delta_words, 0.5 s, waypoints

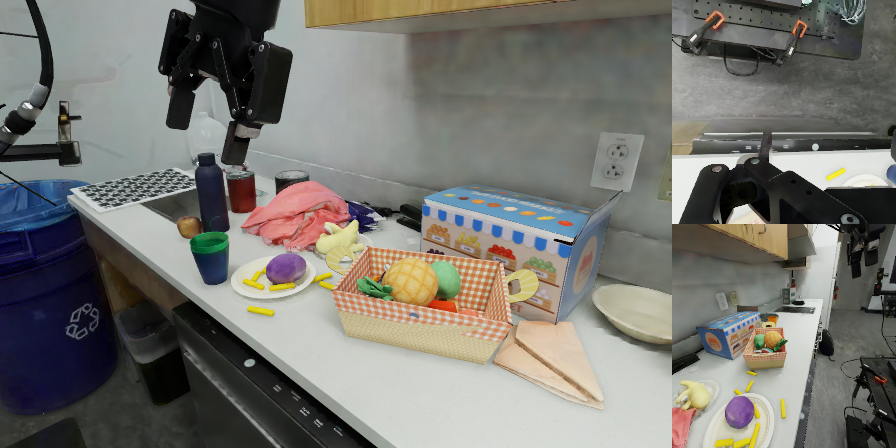R -127 70 372, -36 93 -3, -72 -25 65, 88. Camera 432, -1 38 92, 100 3 0

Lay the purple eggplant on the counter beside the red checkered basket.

R right 1 down 58 away 96 cw 6 tipright 5
